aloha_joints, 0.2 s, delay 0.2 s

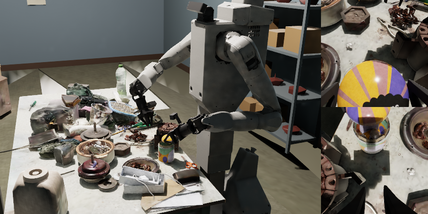R joints -38 -43 63 110 -3 -30 66, 414 3 159, -19 54 -82, 94 34 1, 24. L joints -32 5 8 -129 -23 26 65, 349 150 134, 50 -65 -58, -79 -61 0, 87. Camera 967 1698 912, -32 -88 -34, -94 34 0
[-0.552, 0.090, 0.144, -2.246, -0.409, 0.449, 1.133, 0.96, -0.663, -0.748, 1.099, 1.922, -0.052, -0.531, 1.154, 0.26]

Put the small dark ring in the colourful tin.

[-0.521, 0.078, 0.098, -2.202, -0.426, 0.452, 1.094, 0.51, -0.633, -0.781, 1.076, 1.915, -0.074, -0.507, 1.143, 0.25]
